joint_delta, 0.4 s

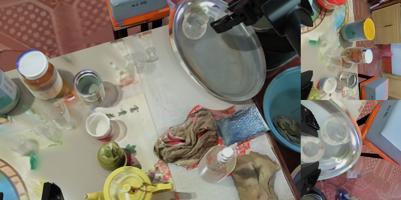R joints -55 -32 36 -51 -12 50 42, 644 -363 81, 45 24 -86, 48 -88 0, 48. L joints 21 17 18 -161 46 80 18, 367 229 207, 79 -11 -61, -15 -99 -2, 82. Camera 188 25 977, 31 -12 -94, -36 -93 0

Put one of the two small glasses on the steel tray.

R495532508593512433493486
